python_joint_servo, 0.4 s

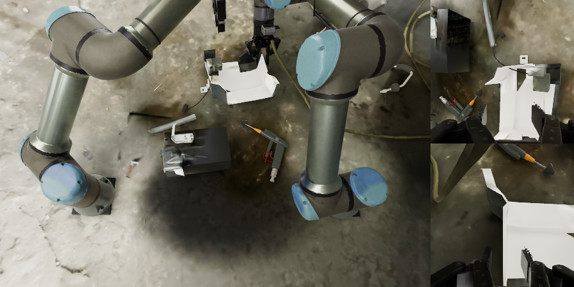R joints 102 -53 73 -82 -89 3, 543 -187 93, -46 -8 -88, -16 99 0, 40. L joints 47 -43 30 -59 -112 42, 542 -11 280, -46 -8 -88, 87 14 -47, 60. Camera -169 -2 976, 37 0 -93, 1 -100 0
right.servo_j([1.786, -0.924, 1.266, -1.429, -1.553, 0.061])
right.gripper.move(0.040)
left.servo_j([0.818, -0.755, 0.527, -1.035, -1.960, 0.731])
left.gripper.move(0.060)

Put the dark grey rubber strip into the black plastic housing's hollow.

right.servo_j([1.786, -0.945, 1.227, -1.370, -1.552, 0.060])
